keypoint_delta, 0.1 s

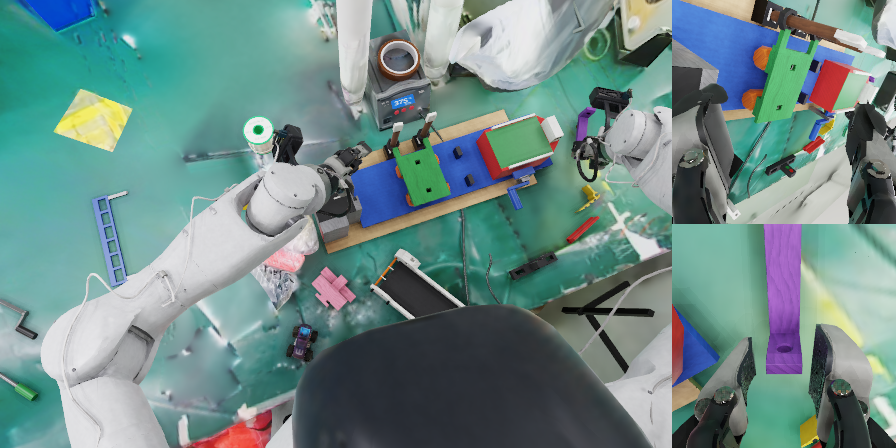R 558 997 386, 6 96 26, 98 0 -21, 36. L 36 850 310, 49 70 51, 49 -71 50, 70. Camera 1044, 0 98 22, 100 0 0

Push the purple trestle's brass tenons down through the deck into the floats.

R501506502497501500506501498 L500500500503497502498503497
